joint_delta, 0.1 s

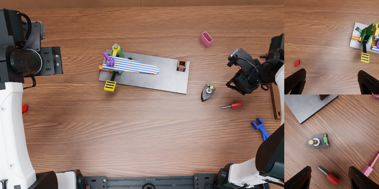R joints -18 96 78 -63 -23 -60, 339 -295 143, 25 32 -92, 70 -71 -6, 52. L joints 6 87 107 -81 2 3, 331 286 323, 48 3 -88, 6 -100 0, 69. Camera 27 32 912, 33 -1 -95, -2 -100 0

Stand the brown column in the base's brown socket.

R454560573473550557499 L500500500500500500501
